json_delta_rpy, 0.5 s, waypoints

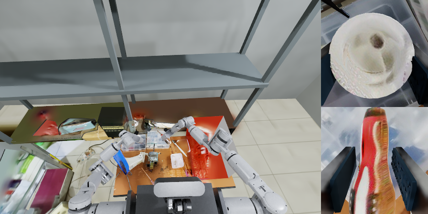R 566 7 76, 19 34 -92, 65 -74 -14, 33. L 558 239 77, 36 -18 -91, -43 -90 0, 47. Camera -64 56 1224, 65 -1 -76, -3 -100 -1

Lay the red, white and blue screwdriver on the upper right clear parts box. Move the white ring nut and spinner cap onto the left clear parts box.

{"right": {"position": {"x": -0.4, "y": -0.8, "z": -2.4}, "rotation": {"roll": -0.3, "pitch": 0.2, "yaw": 0.0}, "grip": 0.28}, "left": {"position": {"x": -1.3, "y": -0.6, "z": -8.1}, "rotation": {"roll": 0.3, "pitch": 0.0, "yaw": 0.0}, "grip": 0.42}}
